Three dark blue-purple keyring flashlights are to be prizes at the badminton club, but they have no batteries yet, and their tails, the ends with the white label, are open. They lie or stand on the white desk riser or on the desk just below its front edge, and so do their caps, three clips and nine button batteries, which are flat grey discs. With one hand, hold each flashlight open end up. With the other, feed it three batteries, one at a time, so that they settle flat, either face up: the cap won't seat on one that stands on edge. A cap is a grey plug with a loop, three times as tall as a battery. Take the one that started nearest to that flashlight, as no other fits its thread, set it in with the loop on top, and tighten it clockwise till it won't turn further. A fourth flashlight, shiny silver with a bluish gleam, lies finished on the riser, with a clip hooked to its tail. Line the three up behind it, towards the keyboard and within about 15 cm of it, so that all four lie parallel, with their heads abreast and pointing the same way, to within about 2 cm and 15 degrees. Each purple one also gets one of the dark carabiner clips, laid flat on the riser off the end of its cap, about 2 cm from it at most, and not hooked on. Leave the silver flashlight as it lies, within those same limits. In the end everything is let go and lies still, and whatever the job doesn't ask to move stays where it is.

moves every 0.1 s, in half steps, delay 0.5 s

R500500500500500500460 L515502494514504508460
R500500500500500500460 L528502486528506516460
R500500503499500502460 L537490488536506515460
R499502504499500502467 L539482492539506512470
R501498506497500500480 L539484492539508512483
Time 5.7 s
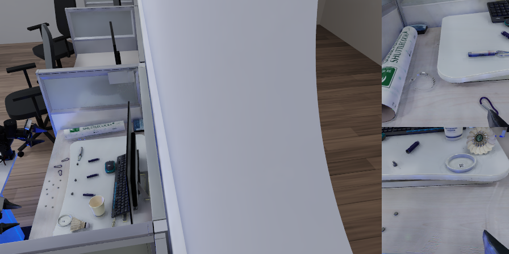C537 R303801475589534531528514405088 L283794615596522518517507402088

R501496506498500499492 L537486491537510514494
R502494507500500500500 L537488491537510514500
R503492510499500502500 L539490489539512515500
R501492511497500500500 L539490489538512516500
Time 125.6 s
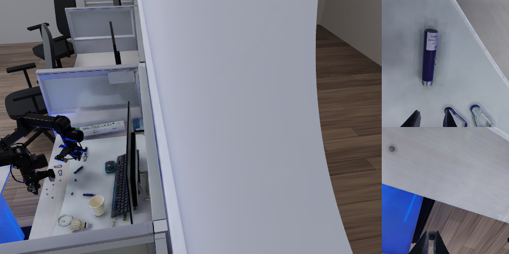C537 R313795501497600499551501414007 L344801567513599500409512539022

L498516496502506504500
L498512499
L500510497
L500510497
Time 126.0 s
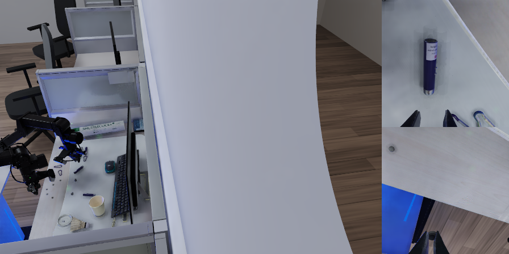C537 R313795501497600499551501414007 L344803565513599500410512543022

L498510499
L498510499
L501506498
hold
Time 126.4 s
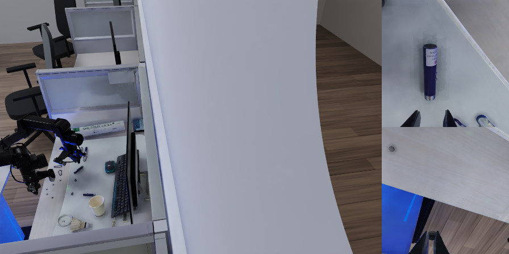C537 R313795501497600499551501414007 L344804565512599500411511544022

hold
hold
hold
L507514498498508499500
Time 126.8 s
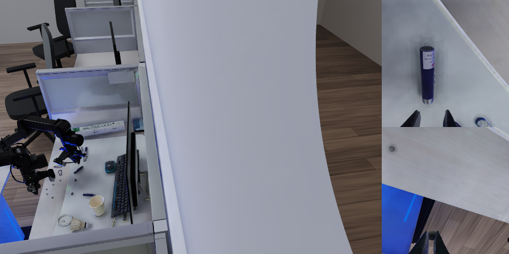C537 R313795501497600499551501414007 L344805565511599500411510545022

L512524497498514499500
L514524495497514498500
L512520497495512496500
L508514499497508498500
L508502499498504496500
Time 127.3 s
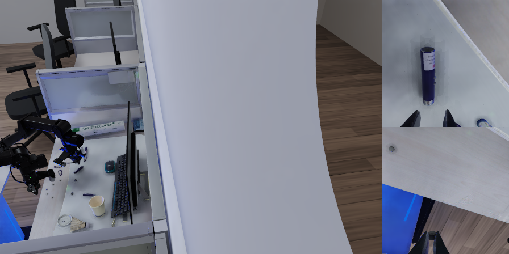C537 R313795501497600499551501414007 L344806565511599501412509547022

L507500498
L504504498
L503504500
L502504501
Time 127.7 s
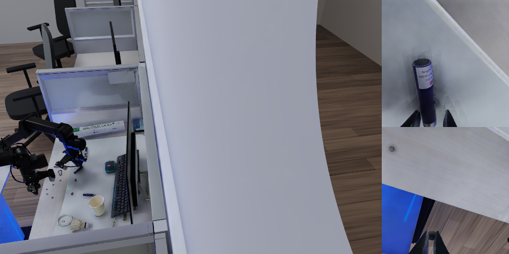C537 R313795501497600499551501414007 L346812564511599499416510553022

L503506500
L503504500
hold
L503504500
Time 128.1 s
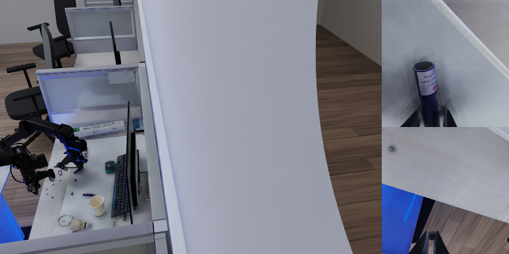C537 R313795501497600499551501414007 L346814564512599499416511554022

L503504500
L503504500
hold
hold
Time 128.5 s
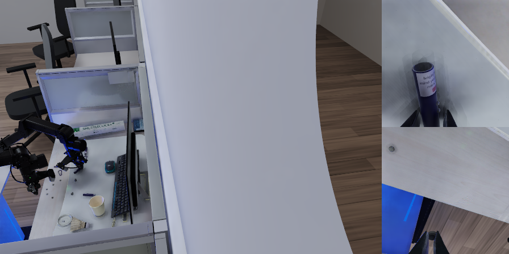C537 R313795501497600499551501414007 L346814564512599499417511554022

hold
L502502501498500499478
L503504500498500499478
L503502500498500499490
L500502500497500500490
L500502500499500502490
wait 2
L496490502
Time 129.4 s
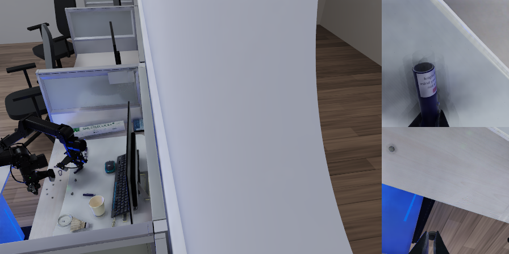C537 R313795501497600499551501414007 L347814564513599498417512554012

L496478502
L493460500500500500490
L491448496498500496490
L491464496
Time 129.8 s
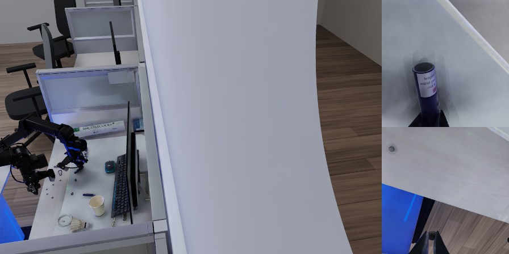C537 R313795501497600499551501414007 L347814564513599498417512554011

L494476495
L497484498
L497486500
L498486499
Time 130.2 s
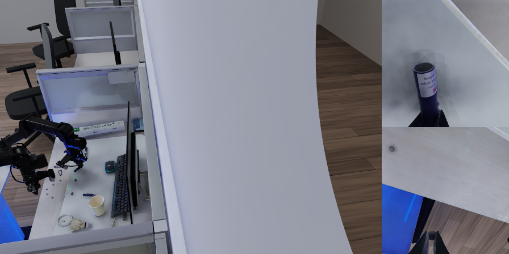C537 R313795501497600499551501414007 L347809564513599498417512554011

L497486498
L498488499
L498492499
hold
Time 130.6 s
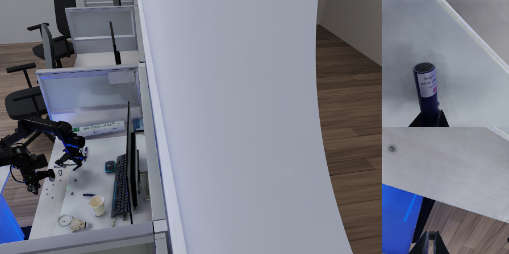C537 R313795501497600499551501414007 L346808563514599497417513554011

hold
hold
hold
L497488498493488492490
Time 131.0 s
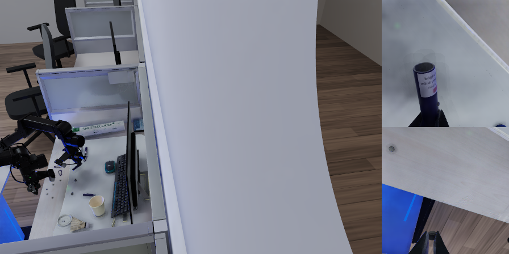C537 R313795501497600499551501414007 L346807563514599497417514554011

L495478494484476485490
L498470483475470476490
L498474476472470474490
L495486474473470477490
L495490471471470478490
R499500502 L493492472469470478490
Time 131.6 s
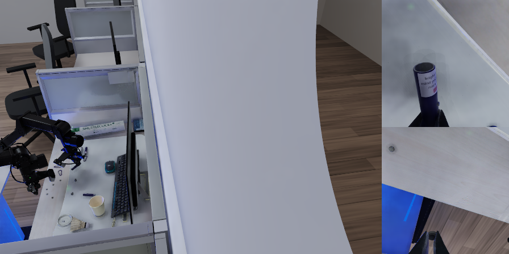C537 R313795501497600499551501414007 L344805563517598495414517548011

L493492472467470480490
L495492474467472480490
R500500503 L493492472466472482490
L493492472463472482490
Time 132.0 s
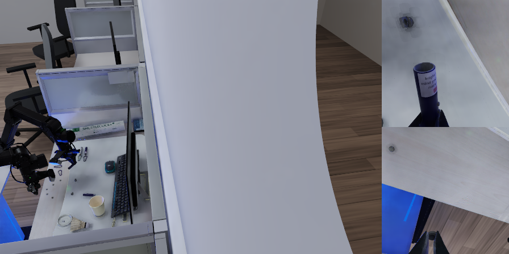C537 R313795501497600499551501414007 L340802560531594484410535527011

R499500504 L493490472463474482490
R501500506 L493488472463474482490
R500502507 L493488472462476484490
R500504507 L493490472459476484490
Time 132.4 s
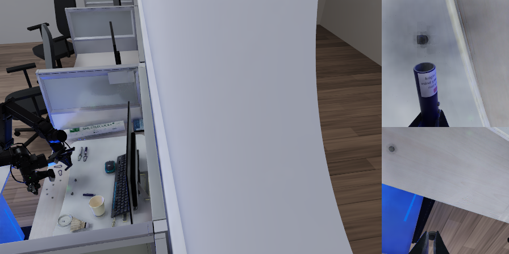C537 R313795501497600500551501414007 L336801556544586474411546503011

R498504509 L492492474459476484490
R500504510 L492492474458478486490
R500504513 L494492475458480486490
R502504514 L494494475457480487490
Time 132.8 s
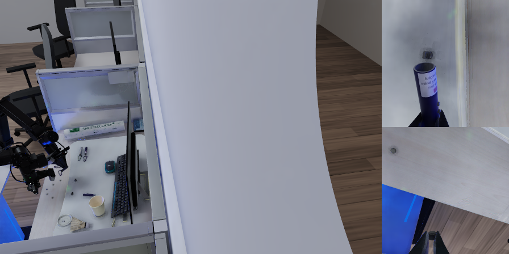C537 R313794502498600500551501414007 L332801552556575465417552479011

R501502516 L492496474457482487490
R499502517 L494496478457484487490
R498504519 L495498481455484486490
R500504523 L495502481454484488490
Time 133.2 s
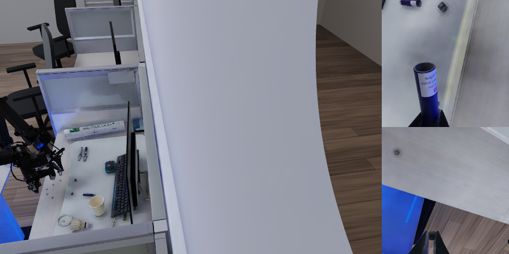C537 R313794504498600500551501414007 L327802548565562457424549456011

R501504528 L493506482454486490490
R502502534 L495502484454486490490
R502502540 L494502485453488489490
R502502547 L494504485453490489490
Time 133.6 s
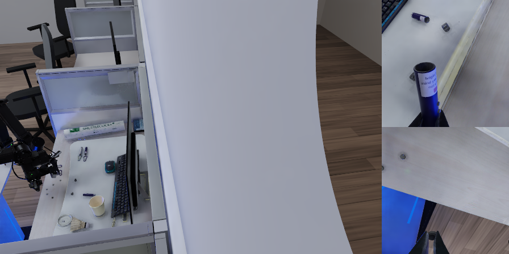C537 R314794507498600500551501414007 L324804544573546449432539438011

R501504548 L493502487453490489490
R501504551 L491500488454492490490
R501502554 L490498490454494490490
R501502551 L495494496469496491490
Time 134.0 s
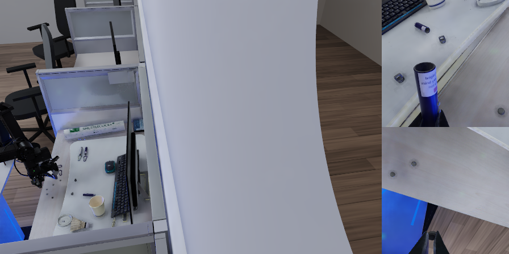C537 R315794513498600500551501414007 L320808540577530444437522425011

R499504544 L500488503485496493490
R498504532 L504488505494496495490
R499504524 L504496505
R500504523 L502496504
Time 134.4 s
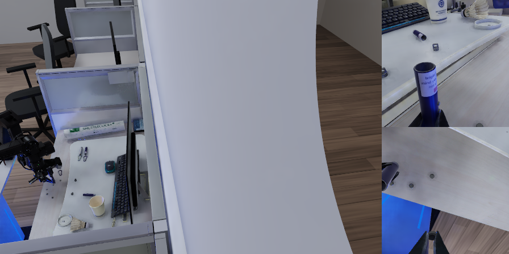C537 R316794524498600500551501414007 L318812537580512441440502420012

R500506520 L504496505
R499506517
R497504510
R497506510
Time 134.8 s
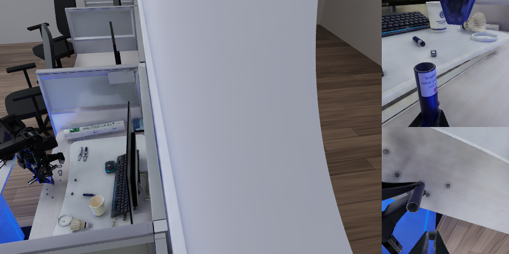C537 R316793531498600500551501414007 L318811536580508440440498420012

R499510512
R499512514
R499510512
R500506507
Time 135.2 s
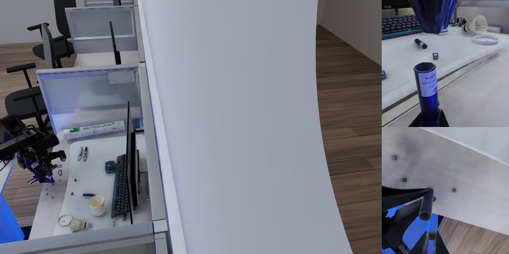C537 R316794535498600500551501414007 L318810537581506441441498419012

R499504502
R497506500
R499506502
R499504502
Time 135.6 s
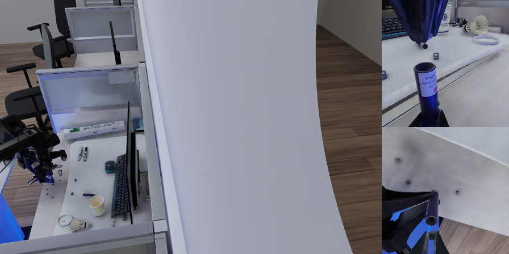C537 R316795537498600500551501414007 L318810537581506441441498419012

hold
hold
hold
hold
R501506498
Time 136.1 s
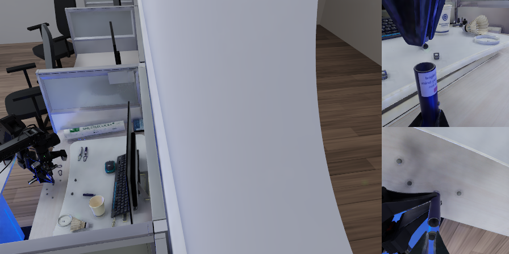C537 R316795537497600499551501414007 L318810537581506441441498419012

R502512497
R501514498
R504506501
R504500501
R504496501
R503496500
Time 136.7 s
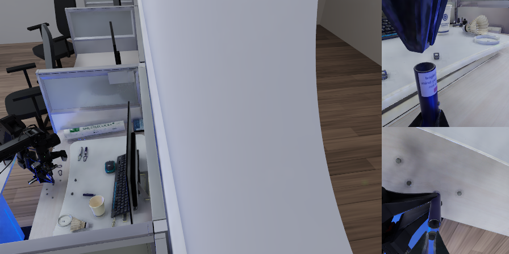C537 R316797537496600498551500414007 L318810537581506441441498419012

R503496500
R503496500
R503496500
R503496500
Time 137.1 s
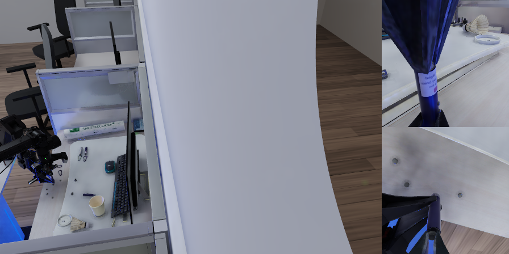C537 R316799537496600498551500414007 L318810537581506442442498419012

R503496500
R503496500
hold
hold
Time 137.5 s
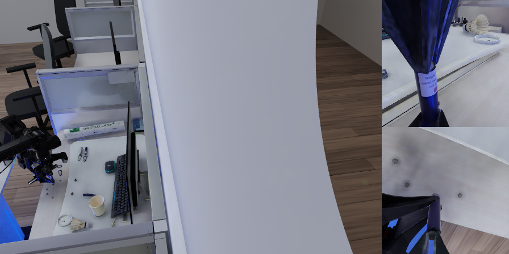C537 R316799537497600498551500414007 L318810537581506442442498419012

hold
R500498500500500500515
R500498500500500500515
R500500500500500500510
R500500497
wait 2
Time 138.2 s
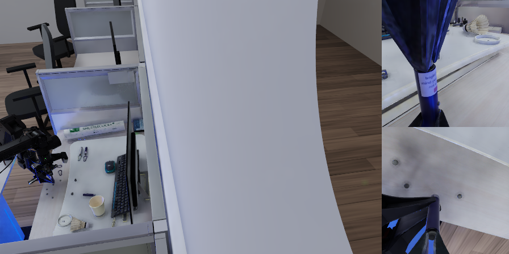C537 R316798537497600499551500414010 L318810537581506442442498419012

R500490500
R500478500
R491490496499496502500 L502496524
R481512488496490502500 L506492548
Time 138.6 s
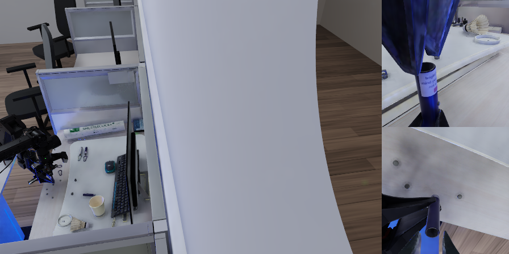C537 R316798537497600499551501414020 L318810537581506442442498419012

R477520487499486502500 L510486566
R480514493501482498500 L509484570
R485510496504486498500 L504488554
R488532496501480498500 L504488554
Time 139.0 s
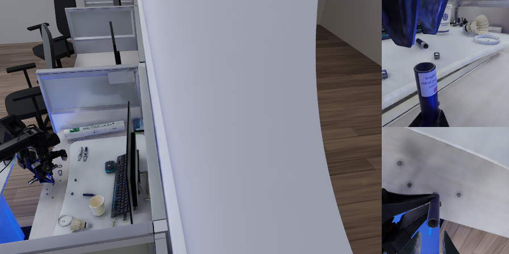C537 R316795536498600499551501414020 L318811538581507441441498419012

R490550497501476498500 L505488559
R495538504503482500500 L506492542
R496540505504480498500 L501498528
R493554500504474498500 L500500530
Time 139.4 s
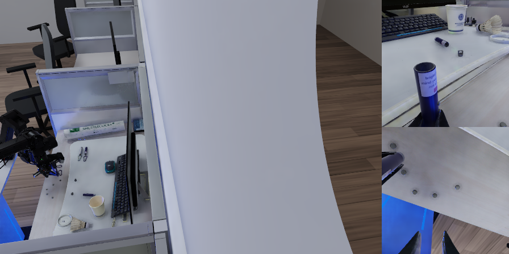C537 R312798533497600498559500419020 L321808552582507443443498418012

R490568497503468500500 L502498524
R490564500504468498500 L498500506
R494538505504478498500 L495502496
R495530506504482498500 L497504498
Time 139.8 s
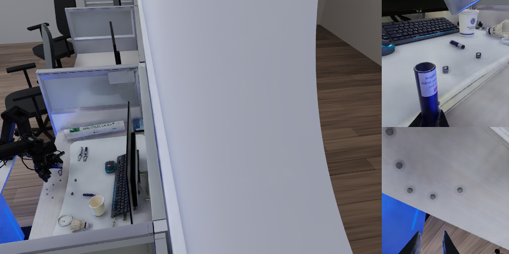C537 R310806532497600498568500427020 L322807561581505442442498419012

R493534502503484500500 L497502498
R491536498501486498500
R496528502501490498500
R499524504
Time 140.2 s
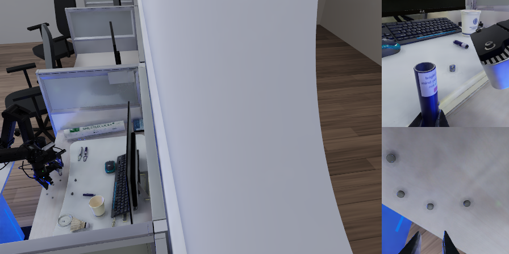C537 R307817530497600497580501440020 L322806564581505442442498418012

R499520504
R499520502
R499522502
R499524502
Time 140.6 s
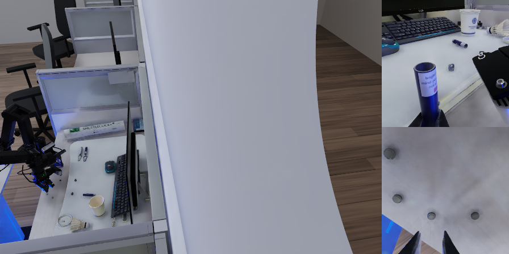C537 R306823529497600497585501447020 L322806564581506442442498419012

R499520502
R499516502
R497516500
R497514500
